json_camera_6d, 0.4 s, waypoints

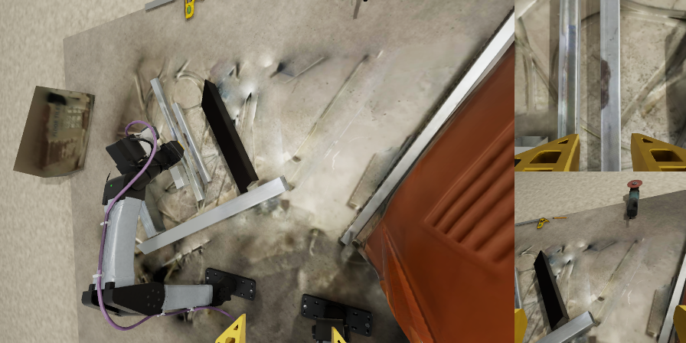R 32 177 240, 10 -91 40, 98 2 -19, 93. L -277 -74 731, 12 -46 88, 84 -43 -34, 28. Camera 696, -36 4 -93
{"right": {"position": [0.032, 0.177, 0.240], "rotation": [-0.165, -0.410, -0.897, 0.981, 0.025, -0.191], "gripper": 0.093}, "left": {"position": [-0.277, -0.074, 0.731], "rotation": [-0.529, -0.781, -0.333, 0.840, -0.425, -0.337], "gripper": 0.028}}

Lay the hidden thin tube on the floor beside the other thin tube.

{"right": {"position": [0.032, 0.177, 0.240], "rotation": [-0.163, -0.412, -0.896, 0.981, 0.025, -0.190], "gripper": 0.093}, "left": {"position": [-0.271, -0.026, 0.660], "rotation": [-0.529, -0.809, -0.258, 0.830, -0.428, -0.359], "gripper": 0.093}}
